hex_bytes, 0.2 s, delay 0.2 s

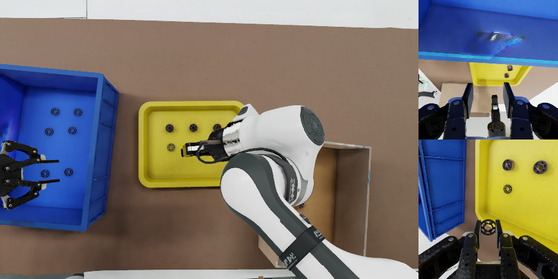R -25 700 22, -63 77 -10, 77 63 7, 24. L -328 624 -24, 64 76 5, -6 -1 100, 40. Camera 862, 4 100 8, 100 -4 0

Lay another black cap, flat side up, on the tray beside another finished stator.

80A87B8BA6278007F6FFD9307E38AD81C9D68188CA
